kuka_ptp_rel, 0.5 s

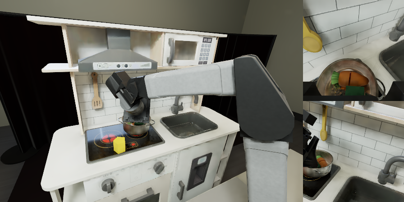R joints 29 107 90 -36 45 41, 444 129 55, 71 -42 -56, -49 -87 3, 44. Camera -28 305 354, 83 -40 -38, -42 -91 5

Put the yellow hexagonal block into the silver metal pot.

PTP_REL {A1 -0.61, A2 -10.86, A3 -8.03, A4 10.15, A5 -10.13, A6 -16.27}
GRIP(65.1)
